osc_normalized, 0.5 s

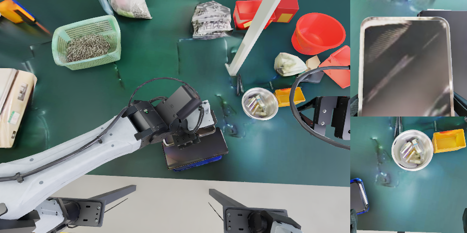R 278 -346 309, 47 3 -88, 4 -100 -1, 98. L 286 -87 110, 16 -46 -88, -94 -33 0, 74. Camera 152 -50 619, 32 4 -95, 4 -100 -2

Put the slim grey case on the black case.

[0.000, 0.000, 0.000, 0.000, 0.000, 0.000, -1.00, 0.000, 0.002, 0.003, 0.001, 0.002, -0.006, -0.18]
